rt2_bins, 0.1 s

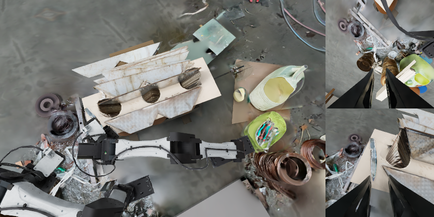R 295 264 64, 67 13 -73, 29 -95 10, 38. L 175 461 185, 12 10 -99, -77 -62 -16, 27. Camera 81 58 892, 25 -9 -96, -36 -93 0

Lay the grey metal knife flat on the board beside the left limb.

0 126 129 135 131 126 129 155 128 128 128 128 128 128 182
